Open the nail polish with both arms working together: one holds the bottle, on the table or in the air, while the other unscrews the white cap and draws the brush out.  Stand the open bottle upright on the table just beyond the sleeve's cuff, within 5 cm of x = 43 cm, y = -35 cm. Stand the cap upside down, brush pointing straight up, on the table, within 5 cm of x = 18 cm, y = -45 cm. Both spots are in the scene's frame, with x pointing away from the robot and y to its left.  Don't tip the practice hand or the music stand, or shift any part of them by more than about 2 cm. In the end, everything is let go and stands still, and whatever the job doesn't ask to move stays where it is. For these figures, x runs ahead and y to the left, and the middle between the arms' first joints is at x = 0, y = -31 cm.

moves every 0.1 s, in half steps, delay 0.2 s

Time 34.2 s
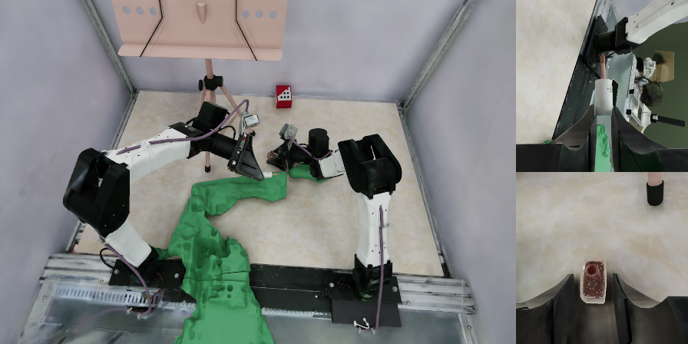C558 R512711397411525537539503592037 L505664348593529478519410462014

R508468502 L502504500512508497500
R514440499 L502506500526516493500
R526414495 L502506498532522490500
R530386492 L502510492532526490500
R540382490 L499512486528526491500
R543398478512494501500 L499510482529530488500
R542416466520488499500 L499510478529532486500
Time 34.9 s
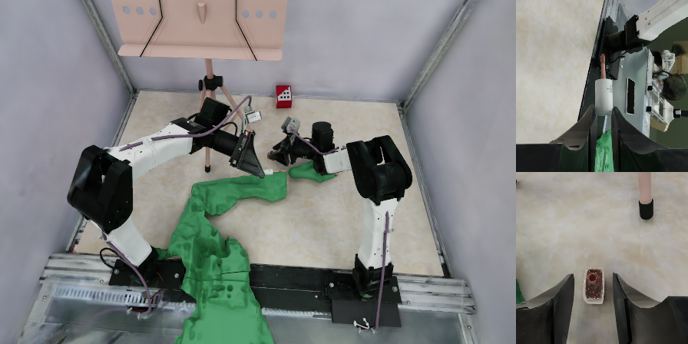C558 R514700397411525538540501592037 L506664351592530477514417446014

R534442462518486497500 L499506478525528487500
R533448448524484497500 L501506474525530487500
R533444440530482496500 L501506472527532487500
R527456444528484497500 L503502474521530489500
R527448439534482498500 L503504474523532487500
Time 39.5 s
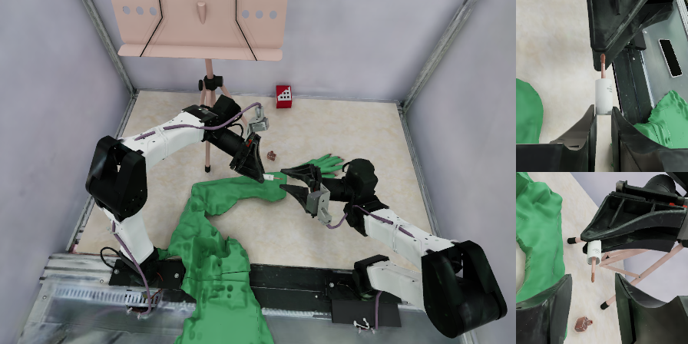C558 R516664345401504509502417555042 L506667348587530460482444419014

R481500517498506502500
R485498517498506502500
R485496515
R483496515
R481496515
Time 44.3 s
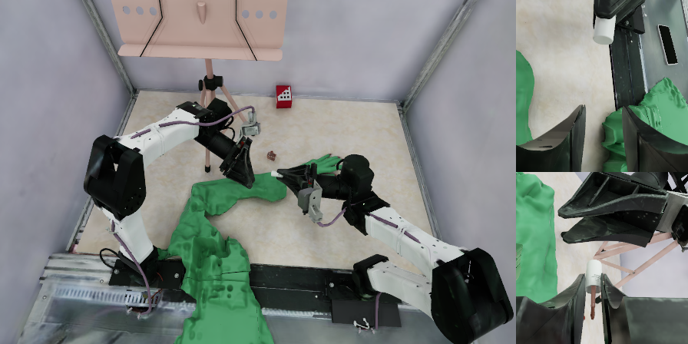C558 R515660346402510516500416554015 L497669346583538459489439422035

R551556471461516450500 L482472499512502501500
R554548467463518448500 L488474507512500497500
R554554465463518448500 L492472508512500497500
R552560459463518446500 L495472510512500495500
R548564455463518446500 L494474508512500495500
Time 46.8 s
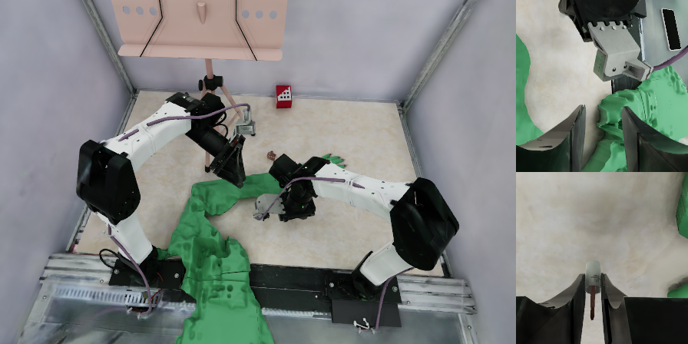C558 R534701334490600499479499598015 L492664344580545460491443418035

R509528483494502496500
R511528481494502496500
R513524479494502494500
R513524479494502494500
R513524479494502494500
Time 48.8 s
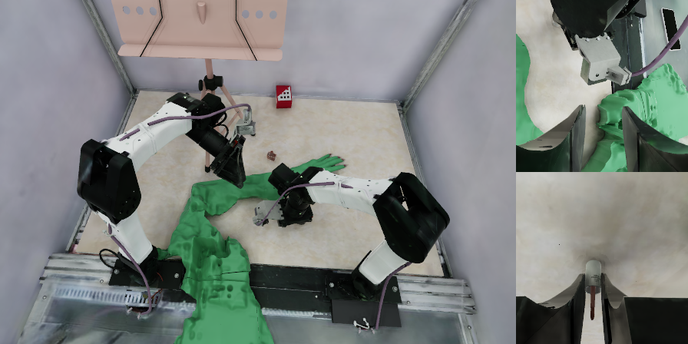C558 R534710334490600499480499598015 L493665344580545459491442419035

R505502490
R505502490
R506502492
R502502496
hold
hold
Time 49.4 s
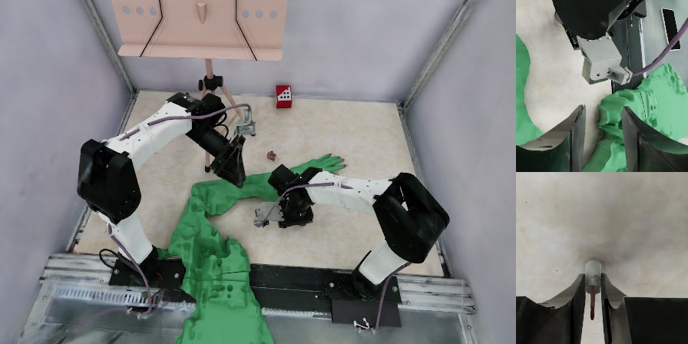C558 R535710333492600498480500598015 L493665344580545459491442419035

R500502498498500500524
R500502498500500500524
R498502500500500502519
R490496509504500506500
R489494513504500506500
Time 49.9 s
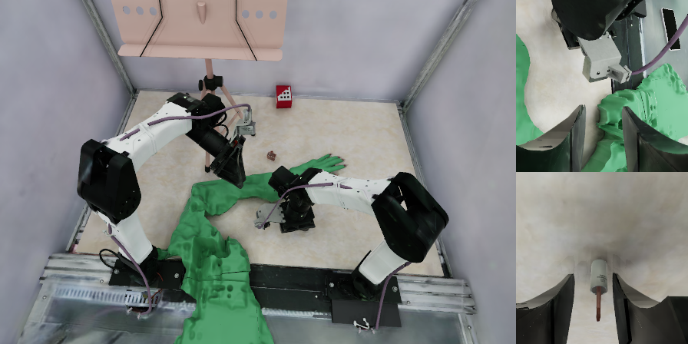C558 R537711331494600496480503598038 L492665344580545459491442419035

R489494513504500506500
R489494513506500506500
R491476513506500506500
R491456511504500504500
R493424510
R491394511504500504500
R496376504
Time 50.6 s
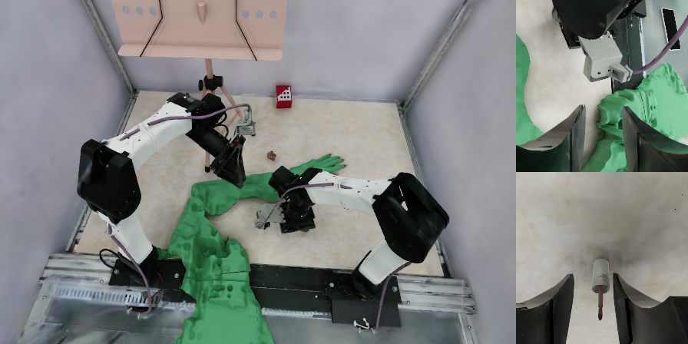C558 R536710332493600496480503598038 L492665344580545459491442419035

R506370496
R513408487
R517446483496500494500
R519480481494500494500
R513488485496500494500
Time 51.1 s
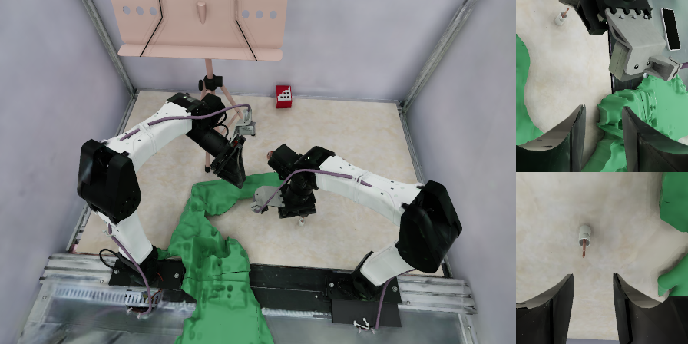C558 R533690335489599500480498598038 L492665344580545459491442419035

R506490492
R502490496
R500490498
R498490502
R498490504
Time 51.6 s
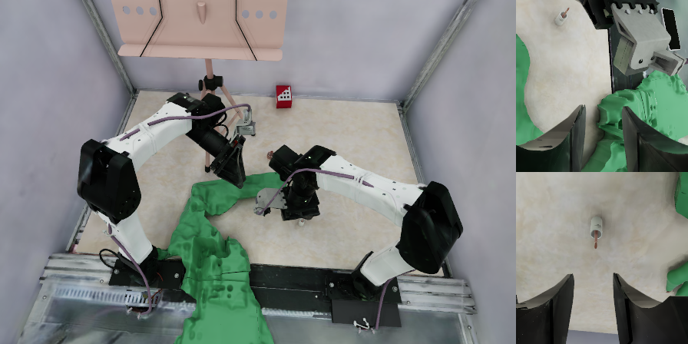C558 R535690332493600496479502598038 L492665344580545459491442419035

R498494504
R498496502
hold
hold
hold
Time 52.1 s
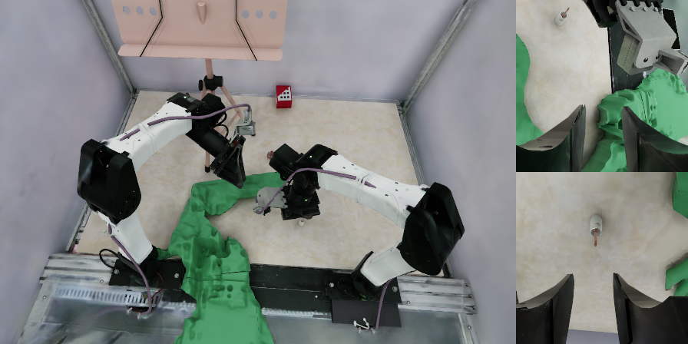C558 R535688332492600497480501598038 L492665344580545459491442419035

hold
hold
hold
hold
hold
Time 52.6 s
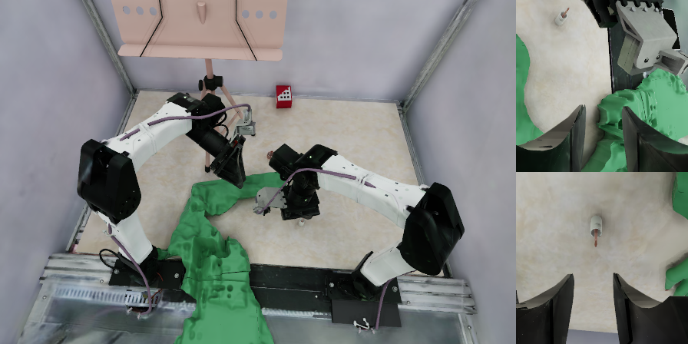C558 R535688332492600497480501598038 L492665344580545459491442419035

hold
hold
hold
hold
hold
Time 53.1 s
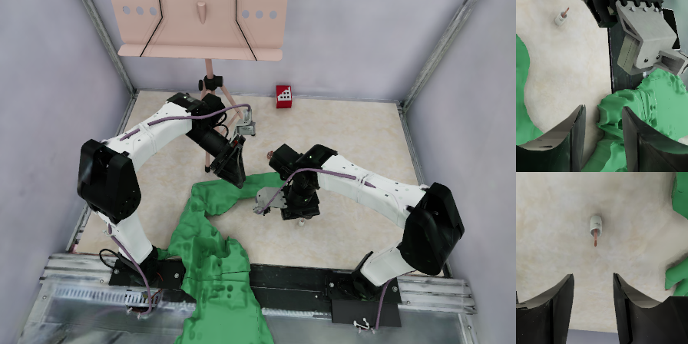C558 R535688332492600497480501598038 L492665344580545459491442419035

done
